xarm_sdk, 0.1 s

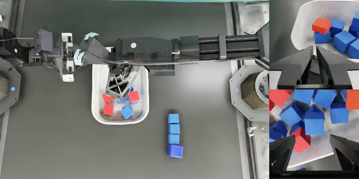R 13 5 116, 0 1 -100, 92 -38 0, 45. L 97 118 75, 11 -97 -23, -99 -11 1, 0. Camera -137 -4 677, 21 -3 -98, 1 -100 4
right.set_servo_cartesian([12.7, 4.7, 115.9, -179.9, -0.3, 67.4])
right.set_gripper_position(683)
left.set_servo_cartesian([96.9, 118.1, 75.3, 177.9, -76.4, -81.6])
left.set_gripper_position(0)

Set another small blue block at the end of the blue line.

right.set_servo_cartesian([12.7, 3.0, 107.5, -180.2, 0.5, 67.2])
right.set_gripper_position(690)
left.set_servo_cartesian([94.3, 118.0, 69.4, 178.2, -75.0, -82.5])
